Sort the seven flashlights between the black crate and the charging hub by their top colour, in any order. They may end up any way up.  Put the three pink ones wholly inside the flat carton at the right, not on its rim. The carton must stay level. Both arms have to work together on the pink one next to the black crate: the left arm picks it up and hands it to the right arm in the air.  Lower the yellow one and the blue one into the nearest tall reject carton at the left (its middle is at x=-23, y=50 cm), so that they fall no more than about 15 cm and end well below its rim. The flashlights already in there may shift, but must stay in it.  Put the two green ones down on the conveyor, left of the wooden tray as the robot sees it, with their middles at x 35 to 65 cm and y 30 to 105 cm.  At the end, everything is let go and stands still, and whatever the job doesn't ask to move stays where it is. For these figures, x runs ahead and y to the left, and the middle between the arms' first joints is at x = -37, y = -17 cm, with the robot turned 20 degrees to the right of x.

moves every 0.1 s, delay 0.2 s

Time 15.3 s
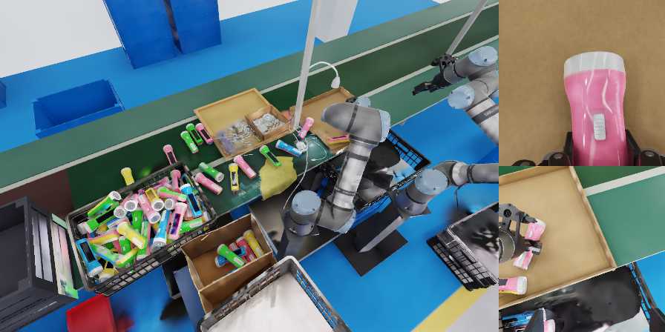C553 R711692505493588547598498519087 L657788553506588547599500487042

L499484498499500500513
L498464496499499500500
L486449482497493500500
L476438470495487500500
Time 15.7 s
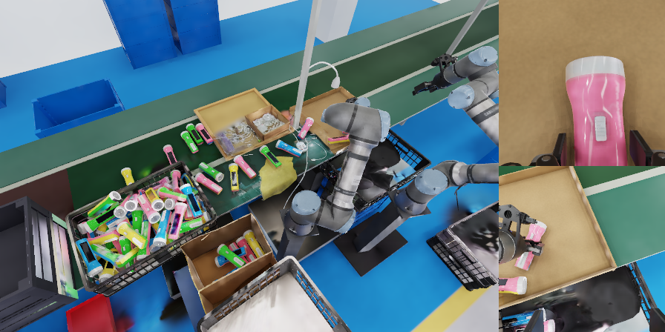C553 R711692505493588547598498519087 L657787553506589546599500487056

L464438456492480500500
L455441445490476500500
L463456455492480500500
L461458451492479500500
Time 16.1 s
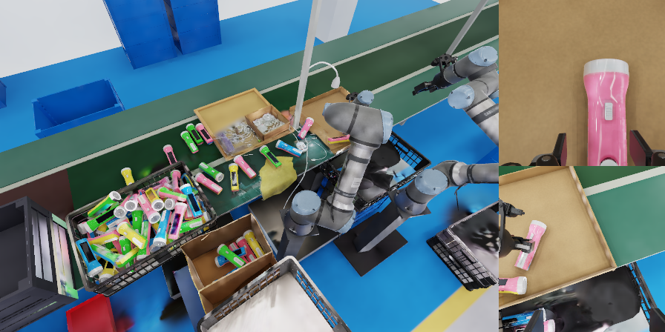C553 R711692505493588547598498519087 L650771544500591541600500501056

L458459449491478499500
L454455443490475498500
L450452438489473498500
L461462451492479498500
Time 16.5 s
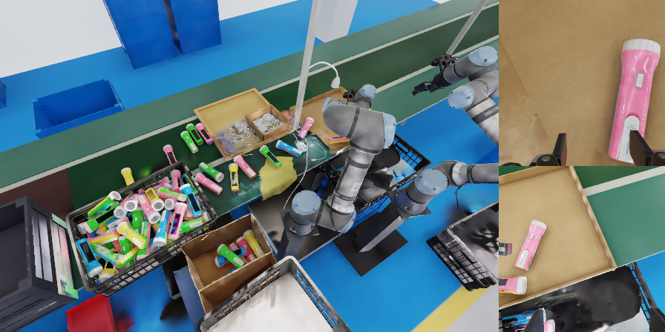C553 R711692505493588547598498519087 L640761532494594534598500519056

L462463452492479498500
L463464453493480497500
L472472464494484498500
L480480474496489498500
